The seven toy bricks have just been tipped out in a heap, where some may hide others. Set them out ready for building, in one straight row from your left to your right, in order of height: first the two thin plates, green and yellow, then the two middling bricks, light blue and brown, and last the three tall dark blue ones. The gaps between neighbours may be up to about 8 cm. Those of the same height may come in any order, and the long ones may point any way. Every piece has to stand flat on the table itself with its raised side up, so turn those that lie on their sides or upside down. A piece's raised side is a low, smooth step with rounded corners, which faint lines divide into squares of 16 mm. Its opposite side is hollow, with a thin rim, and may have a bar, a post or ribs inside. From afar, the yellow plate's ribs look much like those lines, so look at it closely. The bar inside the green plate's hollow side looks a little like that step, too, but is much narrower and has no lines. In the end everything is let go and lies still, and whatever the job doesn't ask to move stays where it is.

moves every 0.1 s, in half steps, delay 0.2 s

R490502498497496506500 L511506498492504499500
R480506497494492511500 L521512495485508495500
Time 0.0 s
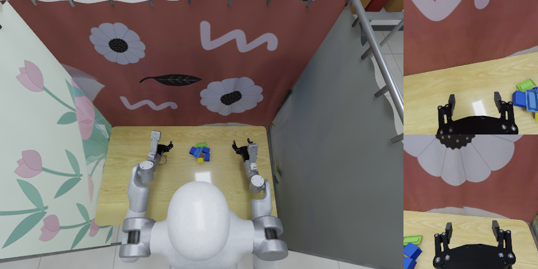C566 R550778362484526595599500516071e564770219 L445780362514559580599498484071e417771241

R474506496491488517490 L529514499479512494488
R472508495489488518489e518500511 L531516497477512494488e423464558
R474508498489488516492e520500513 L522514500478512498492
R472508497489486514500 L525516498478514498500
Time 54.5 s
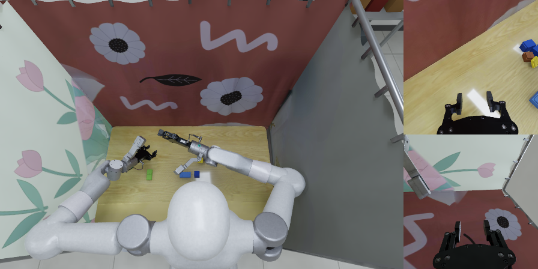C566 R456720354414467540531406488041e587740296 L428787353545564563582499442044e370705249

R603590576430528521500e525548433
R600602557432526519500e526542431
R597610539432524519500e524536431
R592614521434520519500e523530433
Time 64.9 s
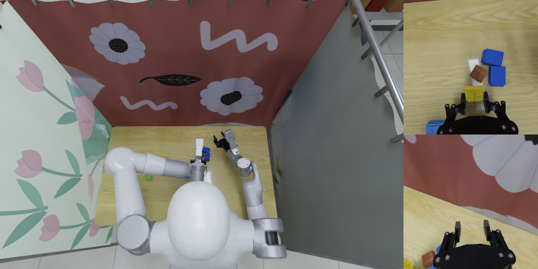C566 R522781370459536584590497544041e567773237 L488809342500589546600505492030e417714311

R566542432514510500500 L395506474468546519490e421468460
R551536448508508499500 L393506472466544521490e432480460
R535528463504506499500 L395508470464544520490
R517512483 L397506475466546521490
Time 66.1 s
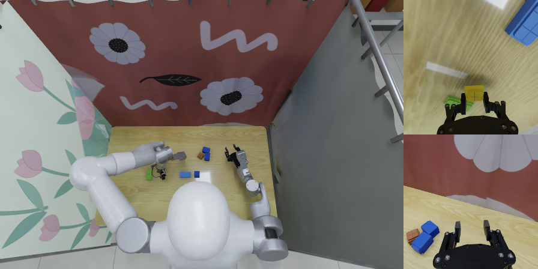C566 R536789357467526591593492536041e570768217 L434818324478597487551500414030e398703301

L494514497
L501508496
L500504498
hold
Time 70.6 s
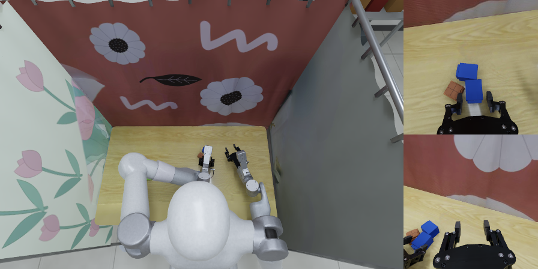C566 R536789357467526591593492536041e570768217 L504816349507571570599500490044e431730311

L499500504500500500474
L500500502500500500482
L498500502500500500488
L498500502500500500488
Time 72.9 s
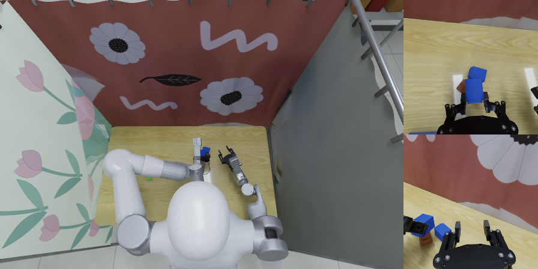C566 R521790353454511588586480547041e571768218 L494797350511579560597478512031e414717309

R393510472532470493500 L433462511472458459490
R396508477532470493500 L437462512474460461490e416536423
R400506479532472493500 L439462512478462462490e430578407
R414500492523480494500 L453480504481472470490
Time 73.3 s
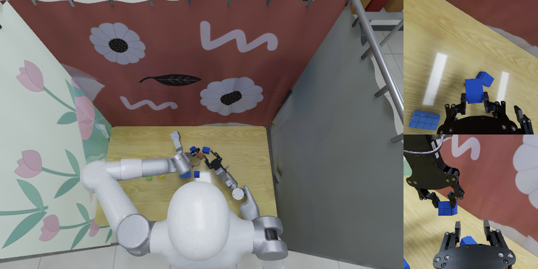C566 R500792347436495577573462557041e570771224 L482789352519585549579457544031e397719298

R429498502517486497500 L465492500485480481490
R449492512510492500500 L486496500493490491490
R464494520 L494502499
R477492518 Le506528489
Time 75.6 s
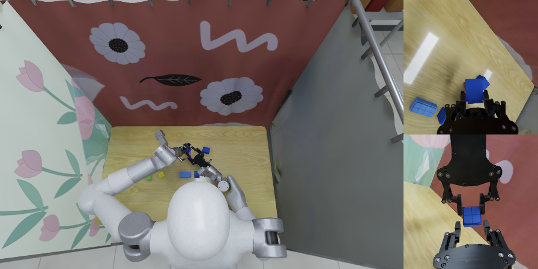C566 R477791355427486568564452559041e561775242 L475786353525587543564452559031e390734284

R490496511
R499500504502500500476
R500500500502500500476
R498500498500500500483
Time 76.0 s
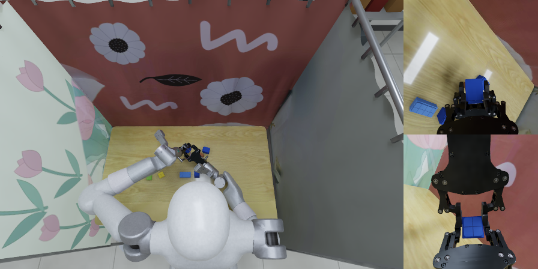C566 R474790357427486567564452559038e561775246 L475786353525587543564452559031e390734284

R500498500500500500486
R500498500500500500486
R500498500500500500486
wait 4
L500500498500500500514
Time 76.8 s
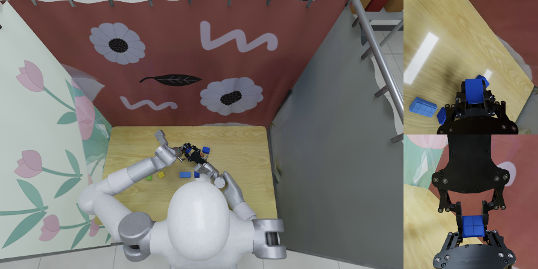C566 R474790357428486567564452559031e561775246 L475786353525587543564451559031e390734284

L500500498500500500513
L500500500500500500510
hold
hold
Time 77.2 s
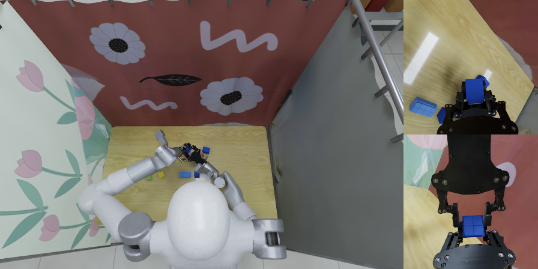C566 R474790357427486567564451559031e561775246 L475786353525587543564451559042e390734284

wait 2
R510508491492502499490 L501494496500502502500
R519514481485502495490 L499488492499506504500
R543528461467506490490 L507490493503520509500
R560540445454510486490 L511496494504532513500e507504505
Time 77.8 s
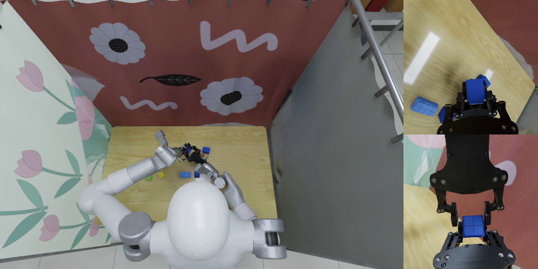C566 R475790356428489568564453561031e562775244 L474786352525587542565453559042e390734284

R569544428446512483490 L520512499503544519500e518510515
R571546425442512482490 L530528503503554521500
R573544425442512482490e547470437 L534534506504556523505
R573544425442512482490e540474452 L533532510504556523505
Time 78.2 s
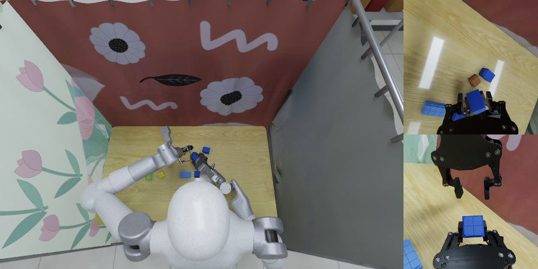C566 R488800344434525571565472570031e571771228 L478788351526590536586462533042e393734288

R571542429444510483490 L535530508504556523500
R568542432446510483490 L531530507506556523500
R551544452460508487490 L534532506504558523500
R534548469471506491490 L533532508504556523500
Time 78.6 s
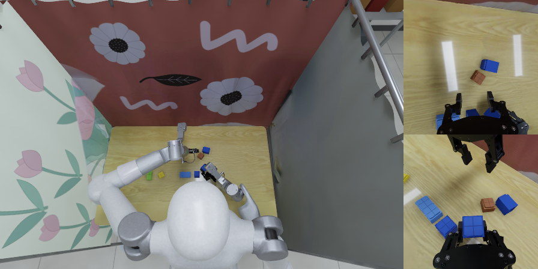C566 R503810329446561558569493572031e576768221 L484795352523593529597478493046e400733295

R514546486485504495490 L533532508504556523500
R504540501494502497490 L534532506504556523500
R499526504 L527532507503544517500
R498514502 L521532506502532512500
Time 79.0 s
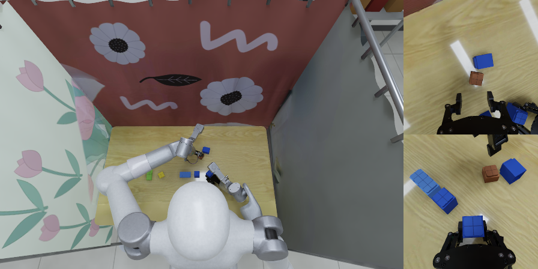C566 R507818325450570551571500570031e577767220 L491802353518596523588495454046e408732301

R498504500 L513534504501518508500
L512532504499508504500e518490513
L504526501e510484512
L501514506
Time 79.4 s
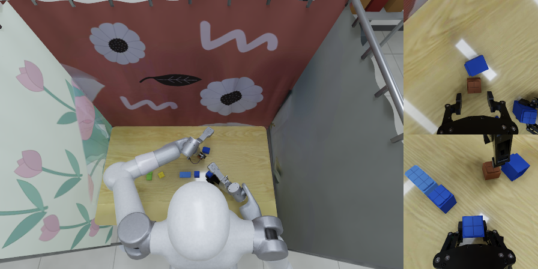C566 R507820326450570551571500570031e576768221 L494810353516597520580499441046e414732305

L501506504
hold
hold
hold
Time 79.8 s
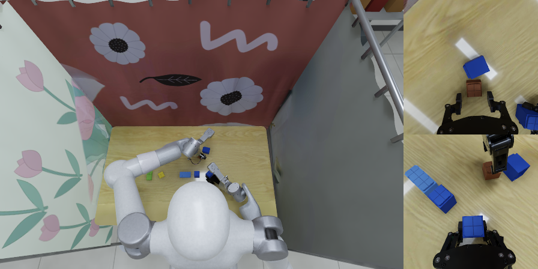C566 R507820325450570551571500570031e576768221 L494811354515597521580500440046e415731306

R500500500500500500514 L504514503
R500500500500500500514 L505530505
R505490497500500500511 L506544503
R507480493 L506548501
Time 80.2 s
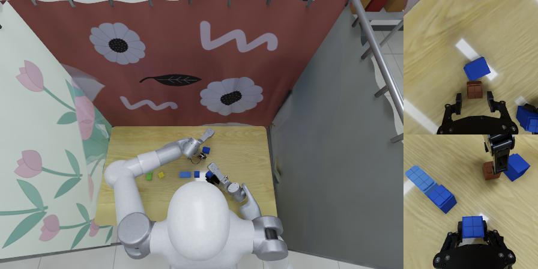C566 R507820325450570551571500570041e577767220 L494814355515597521580501440046e416732306

R516458487 L504532499
R524440480 L502518498e505492505
R523428482 L502506500500498498471e501486508
R519426483 L499498504502500500471
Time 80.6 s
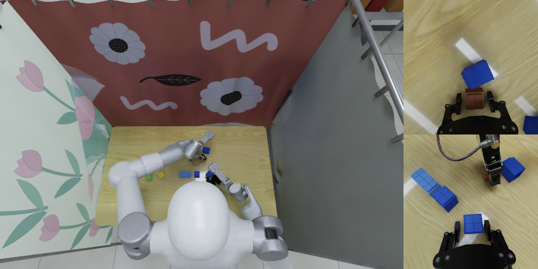C566 R509812323450570551571500570043e579766219 L495821355515597520580500440046e419734306

R512442490 L500496502500500500480
R507458495 L500498500500500500488
R502480498 L500498500500500500488
R502492500 L500498500500500500488
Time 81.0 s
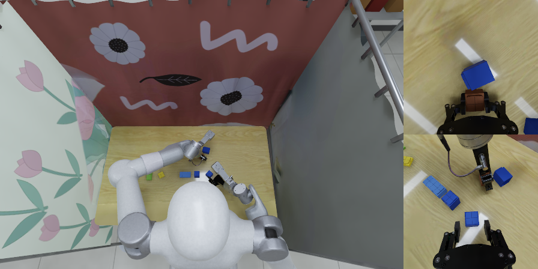C566 R511801321450570551571500570043e581764217 L495821355515597521581500441031e419732307

L500490500
L500482500
L500458502
L500438502
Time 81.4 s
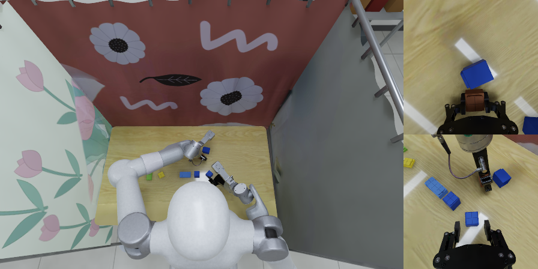C566 R511800321450570551571500570043e582764217 L495820355515597521581500441031e418731307

L501438504e486462510
L501448504e490462511
L497472504
L497490504
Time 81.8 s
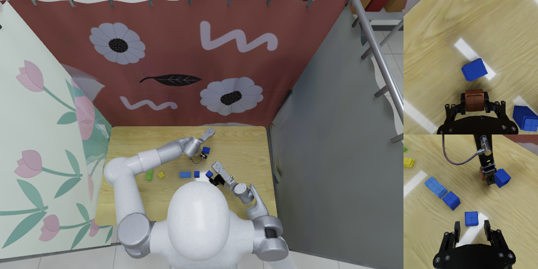C566 R511800321450570551571500570043e582764217 L495808355515597520581500441031e416727308

hold
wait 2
R498500510503494505500 L488502490
R499502520507488507500 L475504482500502500490
R506510550509480510500 L449508465500506500490
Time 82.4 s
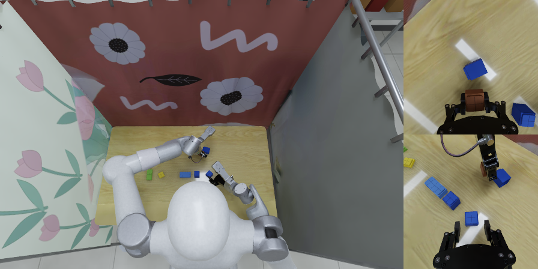C566 R511799321449569551570500571043e583764218 L495807355515597521581500441031e415724308

R507512570510474512500 L431510450500508500490
R514512600511478506500 L415514437498508500490
R512512609508484501500 L412514433498508500490
R506508612505484497500 L408514432498508500490
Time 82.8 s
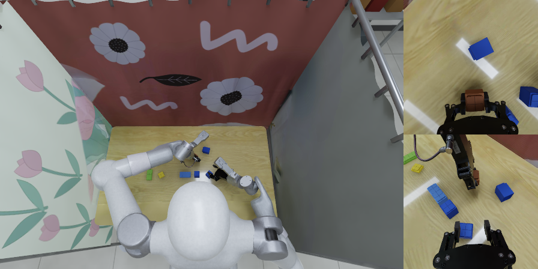C566 R511802332435561544557501582043e587765231 L482808346517596521577500437031e402723300

R504506610501480494500 L410514430500510500490
R504504600500472490500 L412516433500508502490
R504502588499466484500 L418518434498508500490
R501506565497468483500 L437528451
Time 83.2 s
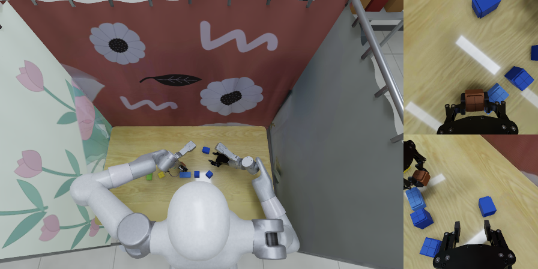C566 R511805351430564533543501590043e588765254 L463811333518596520573501431031e387720287

R498508550498474486500 L453540464498502500490
R491518531499486492500 L479542480
R485522518 L493538491
R487522506 L500526498
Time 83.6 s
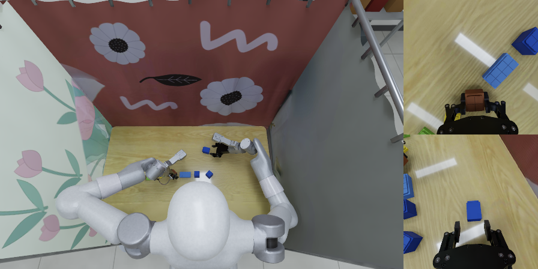C566 R511807361432571519526500597043e587761272 L454817326519596519571500430031e381719279

R489516502e501494508 L503514496
R494508501e505492509 L502506498
R502504500 L502504498
hold
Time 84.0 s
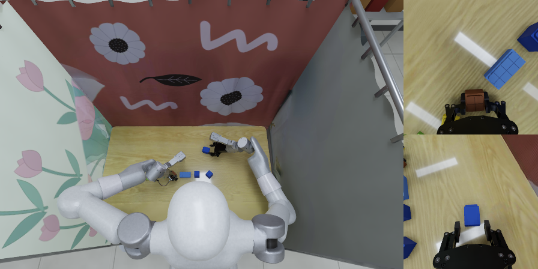C566 R509810361432571518526500597043e585760275 L454820326519596519571500430031e381720279

hold
hold
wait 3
R493516503 L500500500500500500515
R487528504 L500500500500500500515
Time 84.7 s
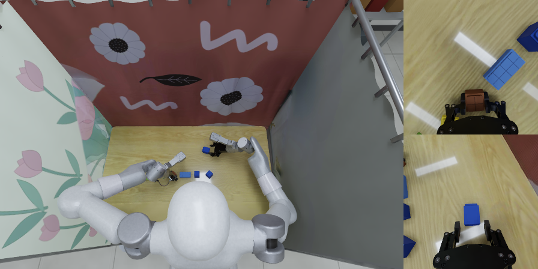C566 R509811361432571518526500597043e586760275 L454821326519596519571500429031e381720279

R479538503 L498486498500500500512
R477542504 L496472497
R484530501 L498446512493498493500
R488516500 L502428525489496484500
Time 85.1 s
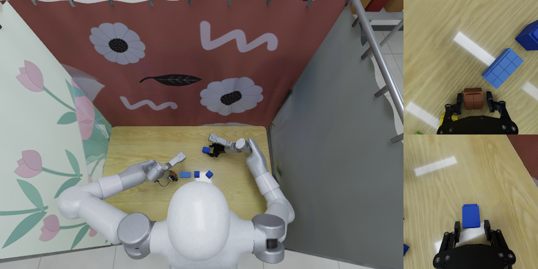C566 R507817362432571519526499597043e583761276 L454819325519597518571499429044e380718278

R494504501500500500474 L505422554481490470500
R496502499500500500474 L507426568470486459500
R498500500500500500482 L506428584467484456500
R498500500500500500487 L510430585465484454500
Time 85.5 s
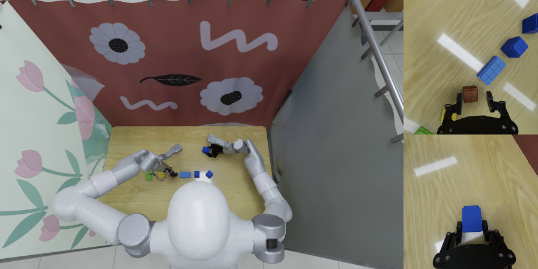C566 R505819362432571519526500597031e581761276 L456805331539592503571472435044e380714279

R498500500500500500487 L512432585465484454500
R498500500500500500487 L510434583465482454500
R500492500 L511438577465484456500
R502484500 L510442573466486458500
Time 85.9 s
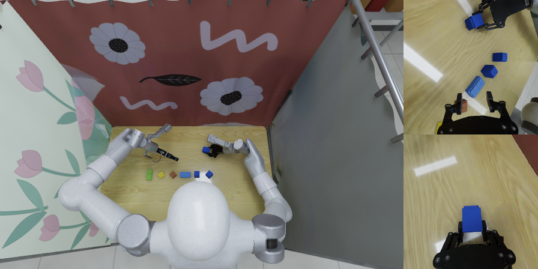C566 R505819362432571519526500597031e581761276 L459792345566574487562437453044e385714287

R502458500 L509458558477490470500
R506438501 L503476541485492481500
R504436503 L501490518493496493500
R504448503 L499500506e510486512
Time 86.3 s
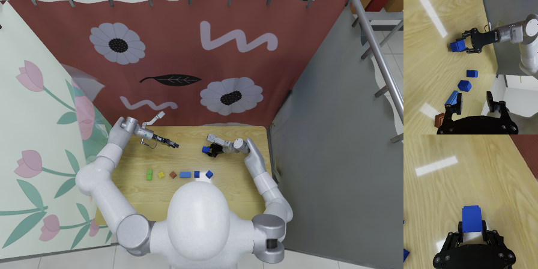C566 R505813362432571518526500597031e583761277 L461781358585549480543414474044e397716299

R504472503 Le505484507
R504488503
hold
L502496502
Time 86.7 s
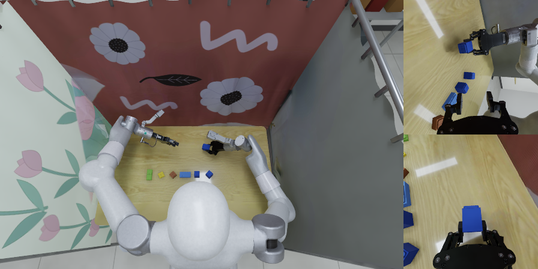C566 R505806362432571519526500597031e585759277 L461781358585549480544414475044e399715301

hold
hold
hold
hold
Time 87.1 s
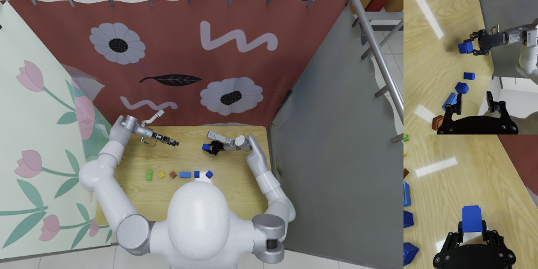C566 R506806362432571519526500597031e585759277 L461781358585549481544414475044e399715301

hold
R488494498501502506490 L511506498
R477488494504504511490 L521512495
R452480484509510522490 L526514490
R431470476511516530490 L526516490
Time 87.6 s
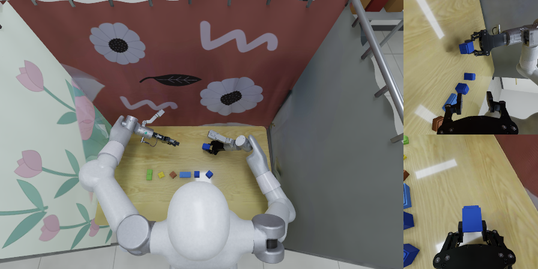C566 R504805362430568521528499596031e584761274 L463782358585549481544414474044e399715301

R416468468514520537490 L517510493
R409464462515520541490 L507504497
R411466461511518540490 Le505488507
R418468466510518538490 Le505488507
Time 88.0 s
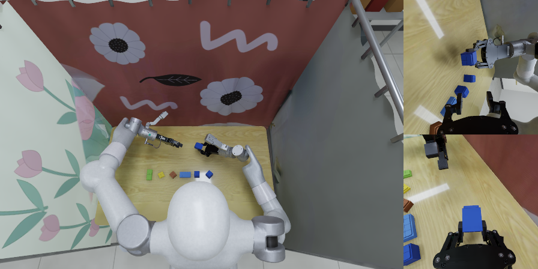C566 R492798360421550536539496592031e579767264 L466784357585549481544414475044e399716301

R441476476508512528490
R459486479505508519490
R481494491503504509490
R491500494
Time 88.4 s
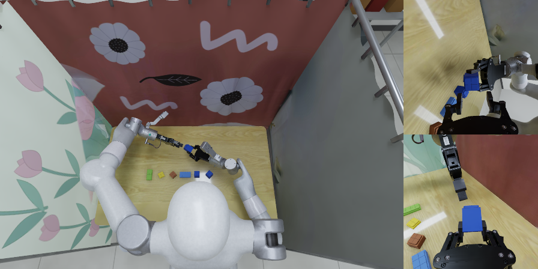C566 R478792354417527548550499586031e570773251 L467784357585549481544414474044e400715302

R496500499
R496498499
R496498499
R496500499
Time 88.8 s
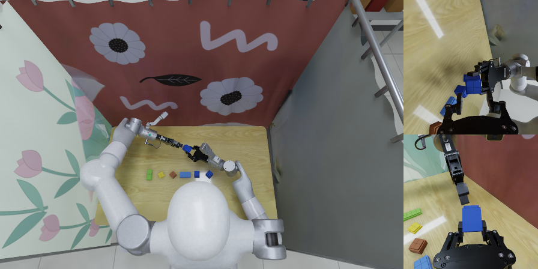C566 R477791354417527549551500586031e569774250 L466784357585549481544414475044e400715302

hold
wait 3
L508506499
L516510499
L530518493
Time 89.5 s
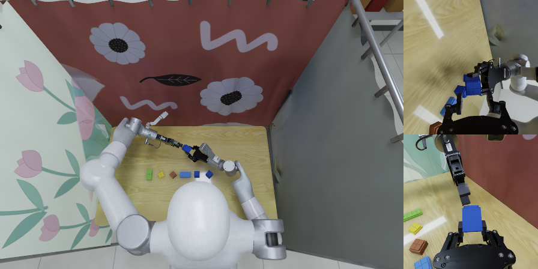C566 R477791354417526549550500586031e569774250 L467784357585549481544414475044e400715302

L538524490
L538524488
L532520489
L522512491
